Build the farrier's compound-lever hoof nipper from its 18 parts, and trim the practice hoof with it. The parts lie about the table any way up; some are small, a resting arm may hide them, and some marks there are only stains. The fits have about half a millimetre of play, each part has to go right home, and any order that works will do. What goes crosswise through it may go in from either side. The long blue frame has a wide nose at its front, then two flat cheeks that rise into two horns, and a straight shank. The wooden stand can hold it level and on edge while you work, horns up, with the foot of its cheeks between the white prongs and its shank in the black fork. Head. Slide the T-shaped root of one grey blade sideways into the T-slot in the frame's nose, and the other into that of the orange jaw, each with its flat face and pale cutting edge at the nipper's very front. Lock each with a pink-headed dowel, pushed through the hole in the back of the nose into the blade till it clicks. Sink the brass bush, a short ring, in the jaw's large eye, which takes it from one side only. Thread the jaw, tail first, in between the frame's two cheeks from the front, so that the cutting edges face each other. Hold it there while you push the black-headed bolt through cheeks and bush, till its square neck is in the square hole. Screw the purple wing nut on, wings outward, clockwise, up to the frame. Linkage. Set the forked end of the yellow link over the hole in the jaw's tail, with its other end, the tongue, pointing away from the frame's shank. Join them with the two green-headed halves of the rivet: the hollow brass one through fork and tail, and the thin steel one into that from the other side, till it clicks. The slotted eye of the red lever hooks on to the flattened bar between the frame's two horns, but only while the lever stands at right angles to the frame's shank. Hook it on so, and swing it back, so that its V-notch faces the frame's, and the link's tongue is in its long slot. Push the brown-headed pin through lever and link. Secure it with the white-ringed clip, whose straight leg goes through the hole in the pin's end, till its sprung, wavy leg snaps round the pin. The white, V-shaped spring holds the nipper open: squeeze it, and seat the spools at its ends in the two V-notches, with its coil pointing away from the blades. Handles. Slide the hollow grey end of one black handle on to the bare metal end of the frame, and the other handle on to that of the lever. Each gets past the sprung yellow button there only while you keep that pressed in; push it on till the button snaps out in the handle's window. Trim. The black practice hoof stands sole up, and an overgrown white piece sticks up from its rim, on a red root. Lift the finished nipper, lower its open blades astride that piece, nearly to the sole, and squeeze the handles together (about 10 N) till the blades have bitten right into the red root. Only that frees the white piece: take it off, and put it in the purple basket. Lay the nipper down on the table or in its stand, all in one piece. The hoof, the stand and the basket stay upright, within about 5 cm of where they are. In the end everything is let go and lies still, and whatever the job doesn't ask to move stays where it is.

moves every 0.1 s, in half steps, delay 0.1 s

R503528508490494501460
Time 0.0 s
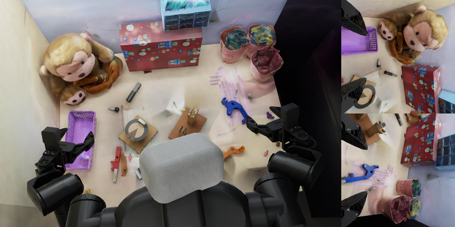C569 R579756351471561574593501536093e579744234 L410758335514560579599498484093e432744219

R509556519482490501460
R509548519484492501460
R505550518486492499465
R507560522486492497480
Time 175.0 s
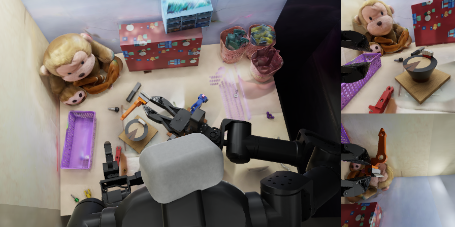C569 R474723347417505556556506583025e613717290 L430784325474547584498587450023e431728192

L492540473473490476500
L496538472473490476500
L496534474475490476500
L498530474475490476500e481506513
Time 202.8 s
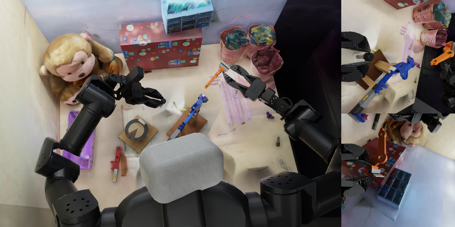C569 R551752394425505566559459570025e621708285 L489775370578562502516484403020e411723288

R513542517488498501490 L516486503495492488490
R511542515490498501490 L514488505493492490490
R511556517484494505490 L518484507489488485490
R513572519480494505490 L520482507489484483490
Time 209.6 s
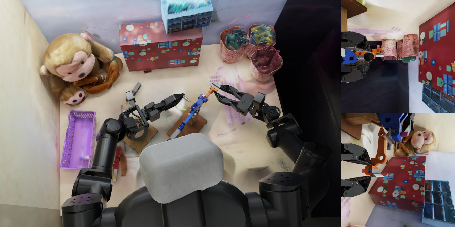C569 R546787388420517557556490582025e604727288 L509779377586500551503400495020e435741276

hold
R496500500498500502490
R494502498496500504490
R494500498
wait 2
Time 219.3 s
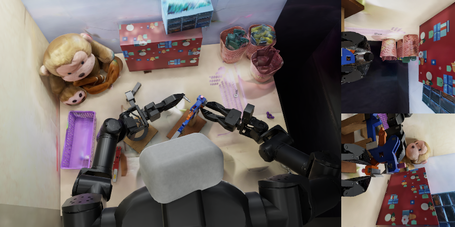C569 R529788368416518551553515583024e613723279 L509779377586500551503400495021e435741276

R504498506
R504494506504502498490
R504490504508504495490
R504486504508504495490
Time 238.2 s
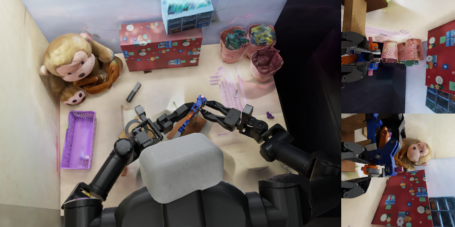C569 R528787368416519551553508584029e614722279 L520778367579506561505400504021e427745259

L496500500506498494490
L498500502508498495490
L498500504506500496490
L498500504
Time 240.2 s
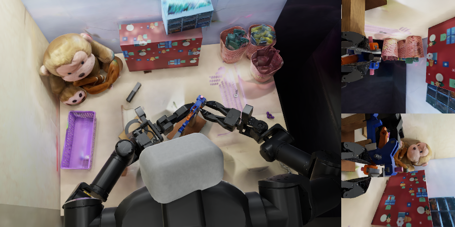C569 R528786368416519551553508584029e614722279 L520778366579501561502400499021e428745259

hold
L506500496
L508500495
L508500495
L500500500
hold
L500500500
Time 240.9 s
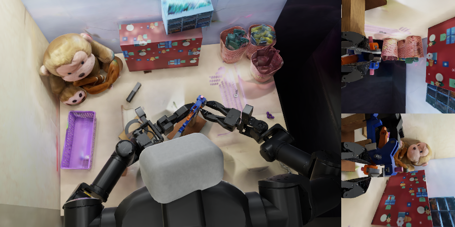C569 R528786368416519551553508584028e614722279 L520778366579501562502400499021e428746259

L498500500
L496500500
L496500500
hold
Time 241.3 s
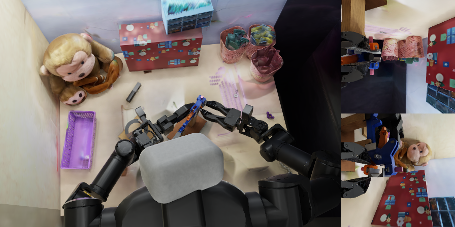C569 R528786368416519551553508584028e614722279 L520778366579501561502400500021e428745259

R500500500498500500514
hold
hold
R500500500500500500493
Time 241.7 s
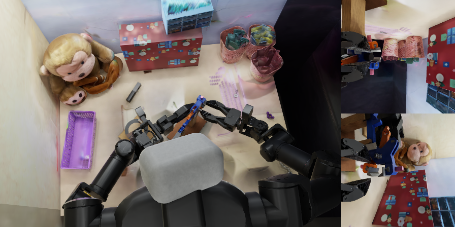C569 R529787368416519551553509584039e615722279 L520778366579501561501400500021e427745259

R498500500500500500490
R498500500500500500492
hold
hold
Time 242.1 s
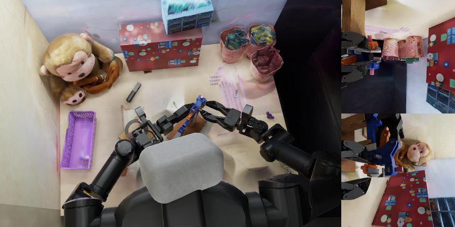C569 R528787367416519551553509585033e615722279 L520778366579501561501400500020e427745259

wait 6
L500500502
L500502504
L504502500
L508500497
L506500494
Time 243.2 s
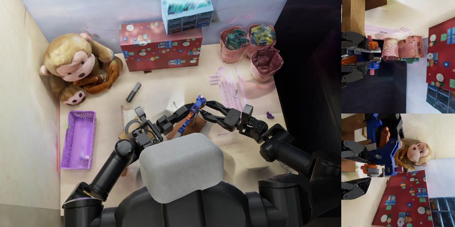C569 R528787367416519551553509584033e615722279 L520779366579501561501400499021e427745259

L500500500
hold
hold
hold
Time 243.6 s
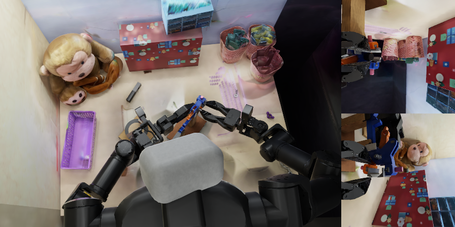C569 R528787367416519551553509584032e615722279 L520779366579501561502400499020e427745259

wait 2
L502500500
L506500498
L510502495
L508500495
L508500495
L508500495
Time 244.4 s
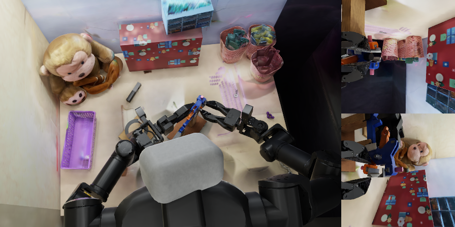C569 R528787368416519551553509584032e615722279 L520779366579501562502400499021e428746259

L506500494
L506500494
L506500494
L506500494
L506500494
L506500494
L504500496
L504502498
L504502498
L504502498
L502502496
L502502496
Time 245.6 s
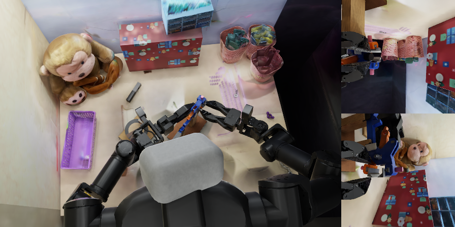C569 R529787368416519551553509584032e615722279 L521779366579501562501400499021e428746259

L502500498
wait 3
L504502496
L506502494
L506502494
L506502494
L504502494
L504502494
L500500500
hold
L500500500
L496502500
L496502502
L496500502
hold
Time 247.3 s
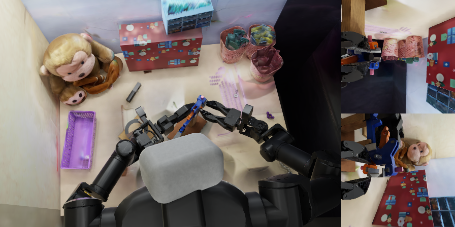C569 R529787368416519551553509584032e615722279 L521779366579501561501400499021e428746259

L498502502506498496490
L498502504510498493490
L498502504506500494490
L498500502
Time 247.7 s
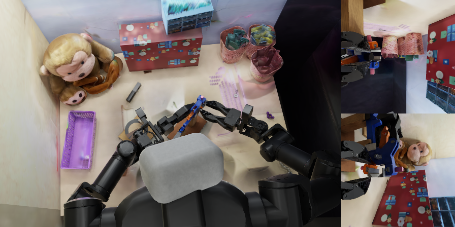C569 R528787368416519551553509584032e615722279 L521778366579496561498400495020e429746260

L498500500498500504490
L496500500492498505490
L496500500490498507490
L496502500487500509490
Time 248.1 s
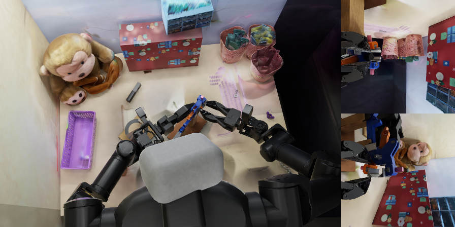C569 R528787368416519551553509584032e615722279 L521779366579500562501400499021e428746259

L498502500492500507490e484496501
L498502502496500506490
L500502502500500500490
L500500502504500496490
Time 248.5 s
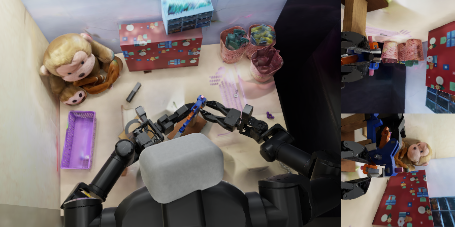C569 R528787368416519551553509584032e615722279 L521779366579506562504400504020e426745259

L498502500506500496490
L498500500508500497490
hold
hold
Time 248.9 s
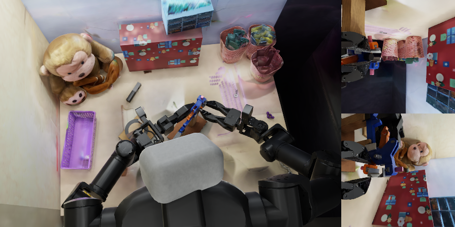C569 R528787368416519551553509584032e615722279 L521778366579501562502400499020e427745259

hold
L500502500
L500500500
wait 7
L504500498
L506500496
L506500496
L500500500
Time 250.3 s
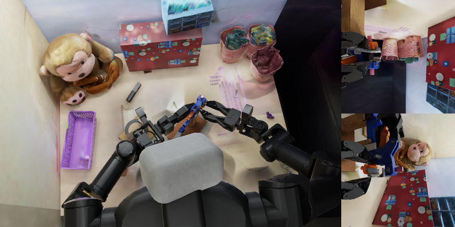C569 R528787368416519551553509584032e615722279 L521778366578501562502400499021e427745259

hold
hold
L498500498
L498500498
L500500500
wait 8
L498500502
L496502504
L498500502
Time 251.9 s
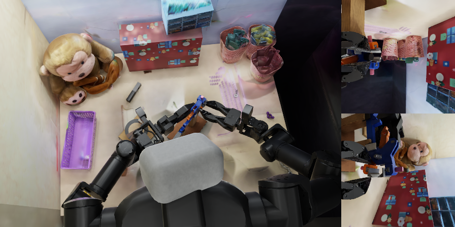C569 R528787368416519551553509584032e615722279 L521778366579501562502400499021e427745260

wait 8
L502500500
L508500499
L506502498
L506500498
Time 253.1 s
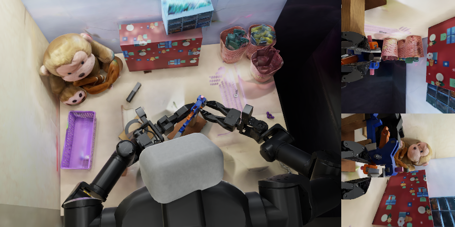C569 R528787368416519551553509584032e615722279 L521779366579501562502400499021e427745260

L500500500
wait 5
L504500496
L507500492
L506500494
L506500494
L506500494
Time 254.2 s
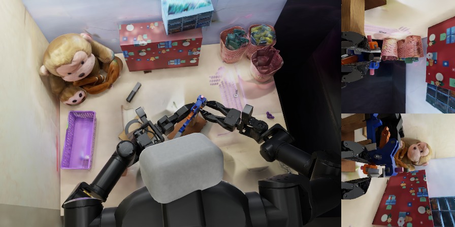C569 R528787368416519551553509584032e615722279 L521778366578501562502400499021e427745259

L506500494
L506500494
L506500494
L500500500
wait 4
L500502498496500504490
L500502498490498507490
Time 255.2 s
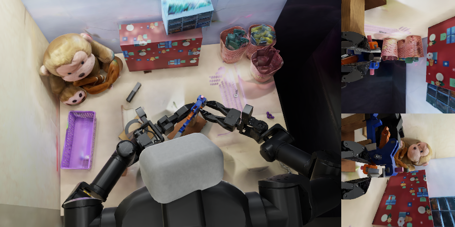C569 R529787368416519551553509584032e615722279 L521778366579501562502400499021e427745259

L500500500492498505490
L500500502
L500500502504500498490
L500498502508500495490
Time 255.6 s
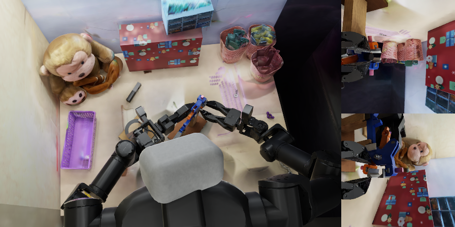C569 R529787368416519551553509584032e615722279 L521779366578505562505400503020e427745259

L500498500510500493490
L498500500512500493490
L498500498510500493490
L500502498506500494490
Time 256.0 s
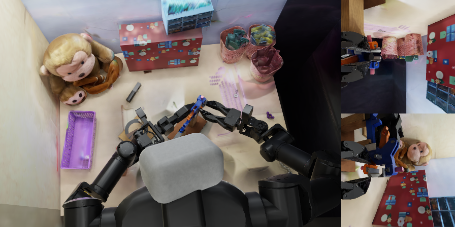C569 R528787368416519551553509584032e615722279 L521778366578497562500400495020e428745260

L500504500500500500490
L500504502494500506490
L500500502492500505490
L500500500494500506490
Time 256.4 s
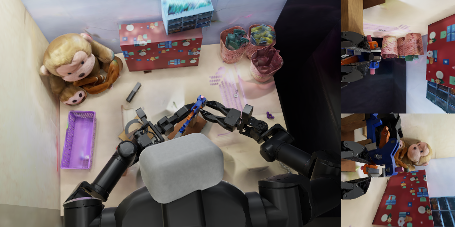C569 R529787368416519551553509584032e615722279 L521778366578498562500400496021e428745260

hold
hold
L498500500
hold
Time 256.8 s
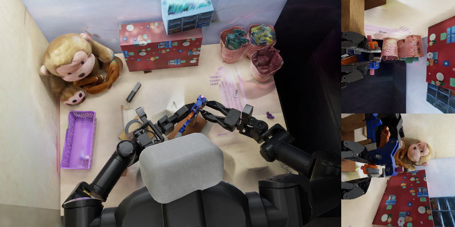C569 R529787368416519551553509584032e615722279 L521778366579500562502400498021e427745260

L500500500
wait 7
L492500505
L483500513
L477500517
L471500522
L468500524
L470500524
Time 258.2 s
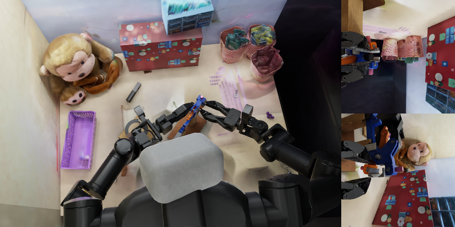C569 R528787368416519551553509584032e615722279 L519778367579500561501400499021e426745261

L475500520
L479500517
L481500517
L479500519
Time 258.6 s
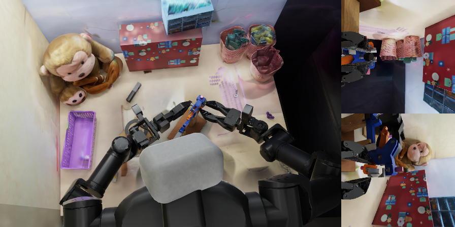C569 R528787368416519551553509584032e615722279 L517778368580500561501400499021e425744262

L477500521
L477498519
L479498517
L481498517
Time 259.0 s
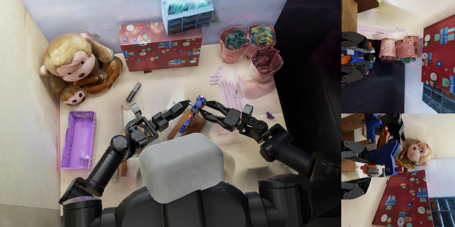C569 R528787368416519551553509584032e615722279 L515779370580501561502400499021e425743263

L487498513
L489498511
L489498511
L491500509
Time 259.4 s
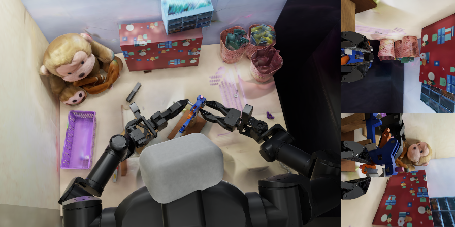C569 R528787368416519551553509584032e615722279 L514778371579501561502400499021e424743264

L498500504
hold
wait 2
L502500498496502500490
L502500496494504498490
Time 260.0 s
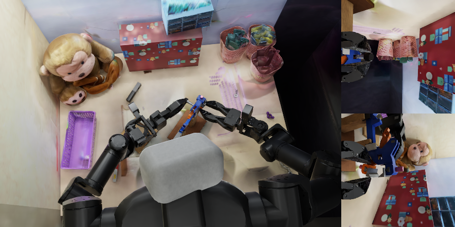C569 R529787368416519551553509584032e615722279 L513779372579501562502400499021e424743264

L502498496
L498500500
hold
hold
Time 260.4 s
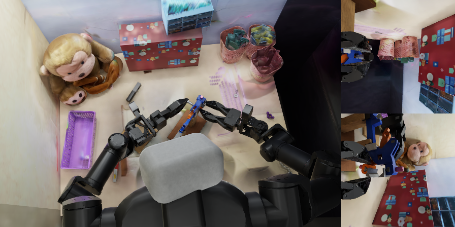C569 R529787368416519551553509584032e615722279 L513778371580501561501400501021e424743264

hold
L502502498
L504504496
L502502496
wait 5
L504502498498500502490
L506500498
L504498498
hold
hold
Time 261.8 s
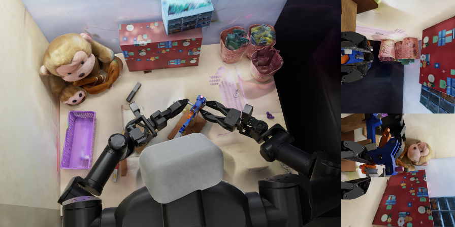C569 R529787368416519551553509584032e615722279 L514779371580503560502400502021e424743264

hold
L502498498
L504498498502500498490
L504498498
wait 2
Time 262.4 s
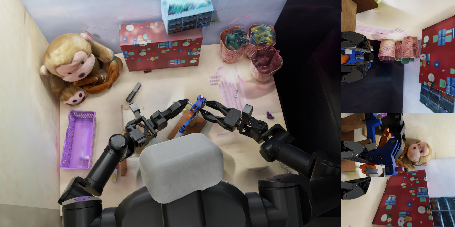C569 R529787368416519551553509584032e615722279 L514778371580502561501400501021e424743264

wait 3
L506500496
L508500495
L510500493
L500500500
hold
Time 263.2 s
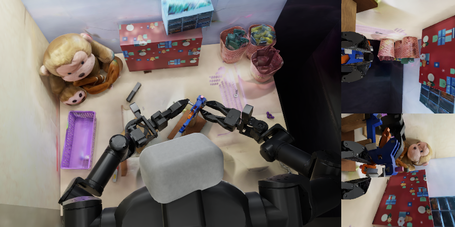C569 R529787368416519551553509584032e615722279 L514778371579501561501400501021e424743263

hold
hold
hold
L502500500496498504490
L502500500490498507490
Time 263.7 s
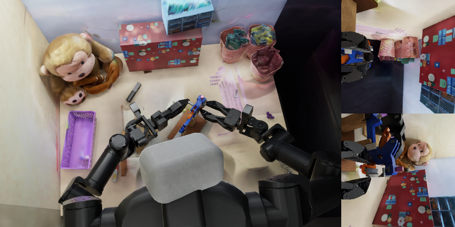C569 R529787368416519551553509584032e615722279 L514778371579502561502400502021e424743264

L502496498492500505490
L500496498
L498496496504500496490
L498498496508500495490
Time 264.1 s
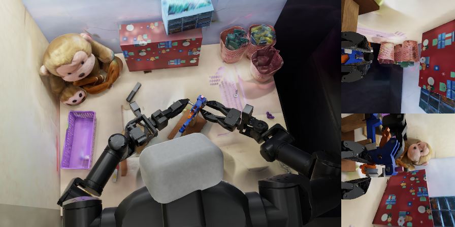C569 R529787368416519551553509584032e615722279 L514778371579507561504400505021e424743263

L500502498510500493490
L502504500513500491490
L502504500510500493490
L504504502506500496490
